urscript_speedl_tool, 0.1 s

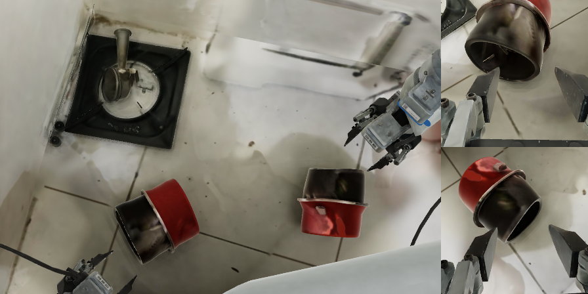R 232 1036 250, -36 90 -26, -66 -4 75, 55. L -166 1080 69, 45 70 56, 69 13 -71, 55. Camera 1209, 0 97 25, 100 0 0

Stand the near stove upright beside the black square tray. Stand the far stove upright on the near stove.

speedl(in_tool([-0.023, 0.003, 0.023, 0.43, -0.06, -0.57]), a=5) # right
rq_move(118) # right
speedl(in_tool([0.000, 0.009, 0.018, -0.26, -0.07, 0.12]), a=5) # left
rq_move(118) # left
